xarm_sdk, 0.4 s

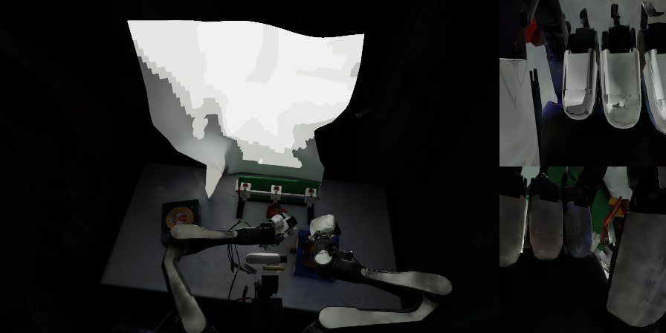R 312 -256 174, 3 14 -99, -99 10 -1, 22, tips 44 96 68, 47 48 74, 26 76 7, 41 75 -7, 54 72 -21. L 442 -114 127, 98 -14 -11, -10 13 -99, 0, tips 46 -83 63, 44 -57 65, 25 -71 7, 30 -78 -17, 50 -69 -22. Camera -93 22 1288, 56 0 -83, -2 -100 -2
right.set_servo_cartesian([312.1, -255.9, 174.0, -179.1, 7.9, -95.7])
right.set_gripper_position(194)
right.move_thumb(44.0, 96.2, 68.2)
right.move_index(46.6, 48.2, 74.4)
right.move_middle(26.1, 75.7, 6.5)
right.move_ring(40.7, 74.5, -7.5)
right.move_little(54.3, 72.2, -21.3)
left.set_servo_cartesian([442.1, -113.8, 127.3, -96.6, 6.4, -98.9])
left.set_gripper_position(0)
left.move_thumb(46.1, -82.7, 62.6)
left.move_index(43.8, -56.5, 64.7)
left.move_middle(25.4, -71.1, 6.6)
left.move_ring(30.1, -77.9, -17.5)
left.move_little(50.5, -69.0, -21.5)

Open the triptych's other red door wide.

right.set_servo_cartesian([313.6, -253.1, 174.6, -179.4, 9.7, -98.0])
right.set_gripper_position(242)
right.move_thumb(44.0, 96.0, 68.2)
right.move_index(46.5, 49.0, 74.1)
left.set_servo_cartesian([433.6, -99.8, 130.2, -96.5, 5.8, -98.0])
left.move_thumb(46.1, -82.7, 62.5)
left.move_ring(30.0, -77.8, -17.6)
left.move_little(50.4, -69.0, -21.6)
